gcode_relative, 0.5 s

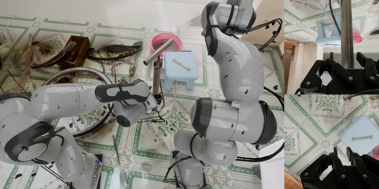R 449 -428 446, 1 3 -100, 78 62 2, 32. L 345 -126 281, 74 -48 -47, 54 84 -1, 68. Camera -192 -46 1131, 52 0 -86, -4 -100 -2

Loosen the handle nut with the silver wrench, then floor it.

T1 G91 G1 X49.6 Y23.9 Z-62.0 A1.6 B1.0 C-28.7 S32.3
T2 G91 G1 X-18.7 Y25.7 Z96.8 A-3.0 B-4.4 C-2.3 S65.8
